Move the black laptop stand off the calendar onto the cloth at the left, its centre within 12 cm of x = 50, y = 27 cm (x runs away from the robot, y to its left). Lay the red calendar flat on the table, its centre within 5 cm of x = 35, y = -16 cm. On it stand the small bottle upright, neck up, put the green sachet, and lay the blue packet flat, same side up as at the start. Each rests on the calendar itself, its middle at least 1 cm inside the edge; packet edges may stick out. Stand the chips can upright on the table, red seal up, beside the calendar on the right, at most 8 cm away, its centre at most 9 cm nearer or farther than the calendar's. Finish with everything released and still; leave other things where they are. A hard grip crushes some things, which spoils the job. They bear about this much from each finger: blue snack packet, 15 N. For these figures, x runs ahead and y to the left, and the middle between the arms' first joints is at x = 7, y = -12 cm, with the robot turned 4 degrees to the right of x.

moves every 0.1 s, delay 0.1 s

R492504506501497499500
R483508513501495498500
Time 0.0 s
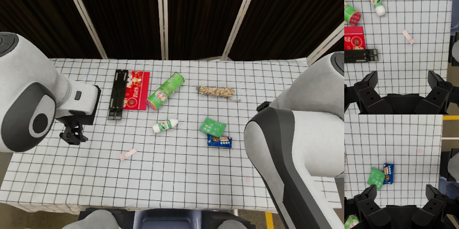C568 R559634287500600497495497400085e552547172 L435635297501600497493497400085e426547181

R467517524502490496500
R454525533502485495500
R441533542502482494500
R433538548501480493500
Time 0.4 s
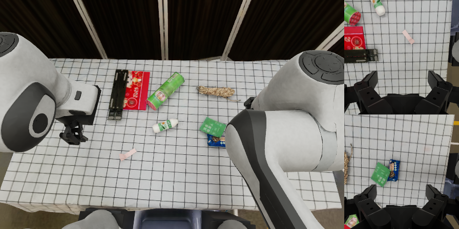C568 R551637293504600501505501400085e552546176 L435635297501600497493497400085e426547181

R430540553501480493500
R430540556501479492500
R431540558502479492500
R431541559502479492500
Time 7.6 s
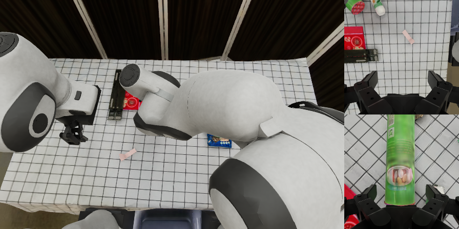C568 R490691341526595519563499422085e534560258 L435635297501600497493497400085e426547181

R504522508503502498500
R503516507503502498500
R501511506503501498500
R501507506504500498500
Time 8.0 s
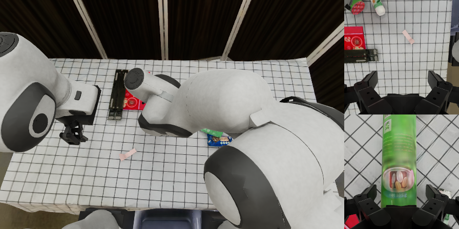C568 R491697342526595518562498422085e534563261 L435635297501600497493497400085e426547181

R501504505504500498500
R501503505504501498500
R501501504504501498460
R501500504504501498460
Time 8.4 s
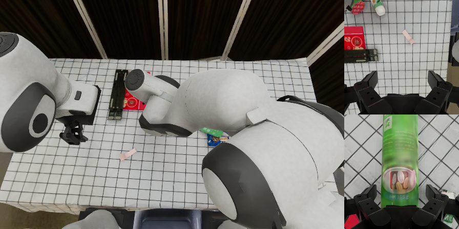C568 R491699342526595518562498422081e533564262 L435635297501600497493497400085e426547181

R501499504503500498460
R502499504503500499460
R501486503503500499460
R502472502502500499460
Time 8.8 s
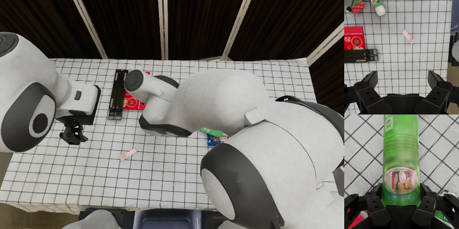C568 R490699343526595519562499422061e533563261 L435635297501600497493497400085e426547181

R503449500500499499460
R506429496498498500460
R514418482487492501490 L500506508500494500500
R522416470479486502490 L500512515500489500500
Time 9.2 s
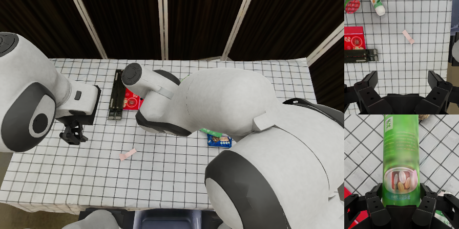C568 R490686344525595519564499423061e536559256 L435635297501600498493498400085e426546182

R534421455468478504490 L499525531500477500500
R541428446460473506490 L499536543499469500500
R544437439455469508490 L499547556498459500500
R542442437453467510490 L500555565497453500500
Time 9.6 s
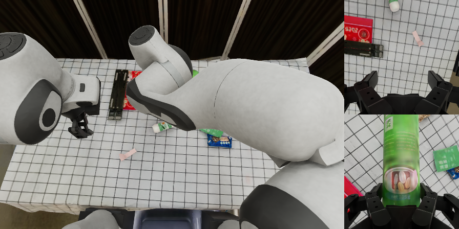C568 R500664332521597489579477443061e542551248 L434642306501600501520501402085e428543193

R540451436452467511490 L500559572497450500500
R538459435451467512490 L501562576497448500500
R539468433451468513490 L501562578497447500500
R539475432450468513490 L501562578498447499500
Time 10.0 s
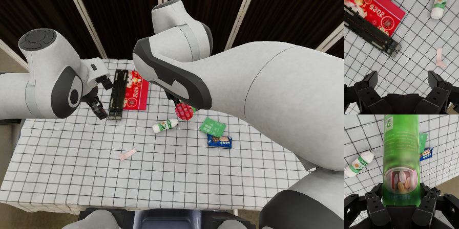C568 R513652316523587456592466481061e546550246 L433656323500600501560501420085e431540215

R541480431450469513490 L500558574498451500500
R543482430449469513490 L499555569498455500500
R548488428455472511490 L498550560498461501500
R554494425460474509490 L498546554499466501500
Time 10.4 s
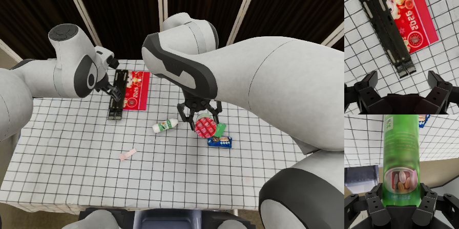C568 R528647294535556425594481529061e548552250 L434673344501600500593499463085e429545244

R553502427470480507490 L497546546499471502500
R551505429478485505490 L497547540499475502500
R543513439485490503490 L498544529500483502500
R537521448490492503490 L499541521500489501500
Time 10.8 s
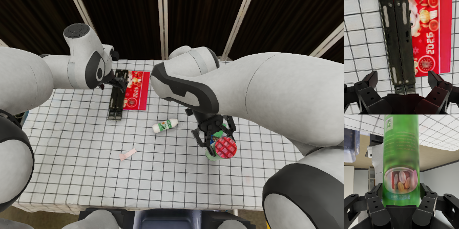C568 R540651279544538419589494546061e549552251 L433684354501600500599499486085e428551258

R526527464495494503490 L499529513500494501500
R517531475497496502490 L499517508500497502500
R511524485498497502490 L499507506
R507518491498498502490 L499502505
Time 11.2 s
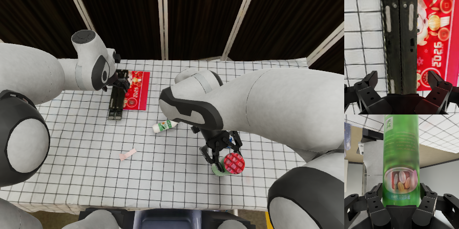C568 R546660269547535419587498550061e550551250 L433692357501600500600499493085e428556265

R506512494 L499501504
R505508495 L498502503
R505504495 L498503502
R505502495 L499503501
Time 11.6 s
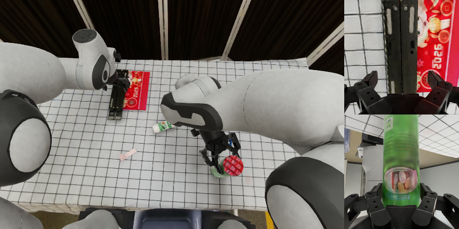C568 R547665269547535419586499551061e550553252 L433692358500600500600500493085e429556265

R505502495 L500503501
R505502495 L500502501
R505502495
R505502495
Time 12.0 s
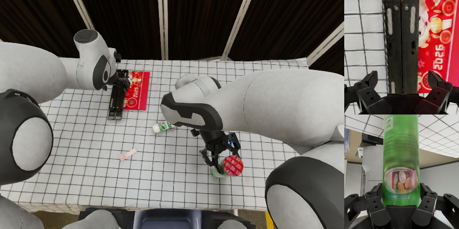C568 R547665269547535419586499551061e550553252 L433693358499600500600501493085e429557266

R505502495
R505502495
R505502495
R504502495
R504502496499499500523 L500507500500499499500
R504501496499499500523 L500513500
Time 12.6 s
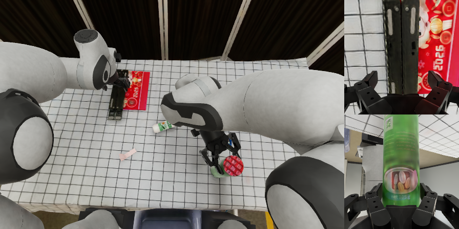C568 R547665268547535419586499550061e550553252 L433693358499600500600501494085e429557267

R504501496499499500523 L500519500
R503500496499500500517 L500523500500498499500
R495495507500500500508 L500521500
R489491517 L501518501
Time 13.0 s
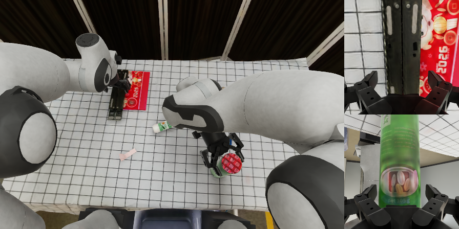C568 R548665267548534419586499551084e551553252 L433697358500600500600500494085e429559268

R481485531 L501513501
R473479542500499501500 L501509502
R466474553501496505500 L501505502
R460472561502493509500 L501503502
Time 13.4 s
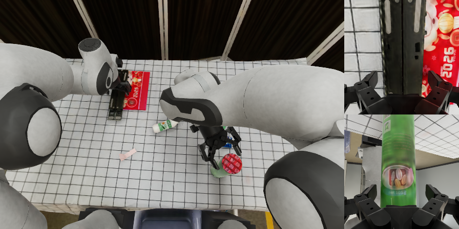C568 R544663276548537420586500551084e550554254 L433702358500600500600500495085e429561271

R458475561504488516500 L501501501
R459479558505484521500
R458489551507479528492 L501500501500499500460
R456499545510475534492 L501500501500499500460
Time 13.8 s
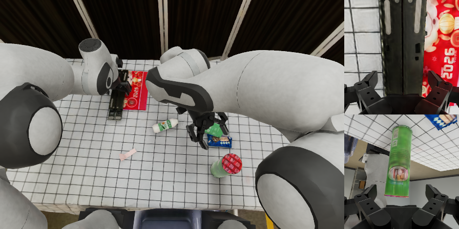C568 R533659293549552430577512563082e548555255 L433702358500600500600500495081e429561271

R454511539513471540495 L501500500500500500460
R454515533515468544500 L501500500500500500460
R456518527517466546500 L500488500499500500460
R457519522517466547500 L500477499499500500460
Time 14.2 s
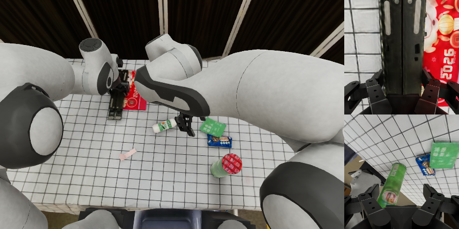C568 R520665305540577450549528583076e548553252 L433702358500600500600500495061e429561271

R457519518517467548494 L496467495499500500460
R457520518518467548494 L491458488499500500460
R459520518518469546500 L480462476
R461520518517470543500 L472470464
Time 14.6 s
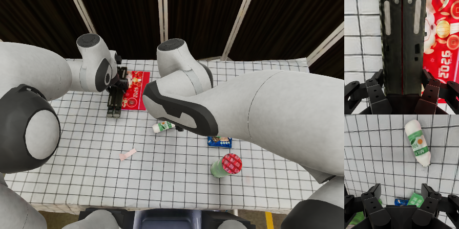C568 R503675314502597477497523597070e551548244 L431695360499600501600501496061e428559268

R467525515515475536500 L458481446
R470530514513479531500 L447489432498501498490
R476532510508486522500 L439493424
R480532507504491515500 L436494421
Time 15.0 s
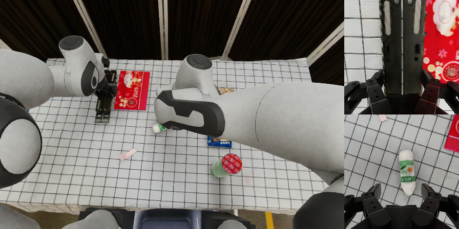C568 R496685318475596488469504595070e554549246 L417693347498600499600502497061e425553261

R484520506501496509500 L443493427501502498490
R487509505501499506500 L453491434501503498490
R491500507501500503500 L467497447502503498490
R494495508 L476503457502503499490
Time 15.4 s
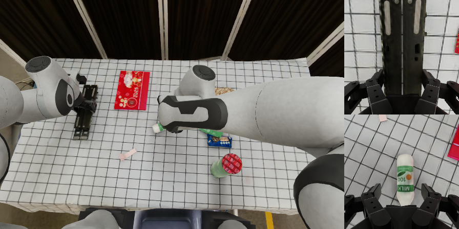C568 R494691318469594488466501594070e558553253 L398695329499600498600501498061e420549254

R495493507 L487514469502503499490
R495493507 L495523478502503499490
R495494505 L500521486501503498490
R496496502 L502519491501502498490
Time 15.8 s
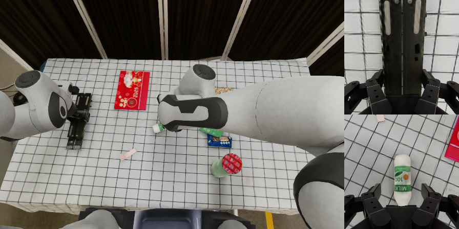C568 R493690320469594489466500594070e558554253 L394700323499600499600501497061e419549253

R496497500 L501513494
R497499498 L501508496
R498499498 L501504497
R500500498 L501501498
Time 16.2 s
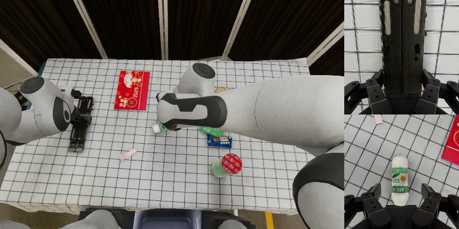C568 R492690320468594489466499594070e558554253 L394704322499600499600501497061e418551256

L502500497
R502500499 L502500497
R502500499 L502500497
R502500499 L502500497
R502500499 L501500497
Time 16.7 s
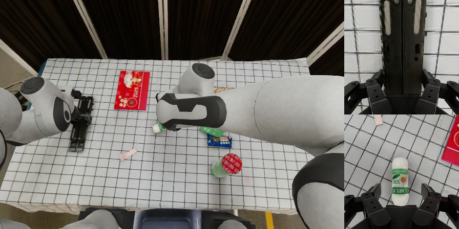C568 R492690320468594489466499594070e558554253 L394704322499600500600501497061e418551257

R502499500 L501500497
R502499500 L501499497
R502499500 L501499497
Re504501501 L501499497
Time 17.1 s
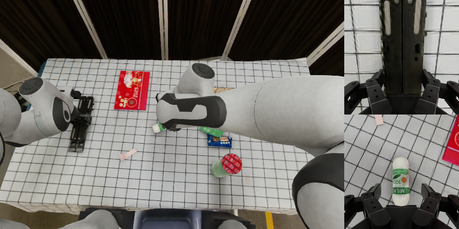C568 R492690319468594489466500594070e558554253 L394704322500600500600500496061e417551256

Re504501501 L501499497
L501499497
L501499497
L500499497
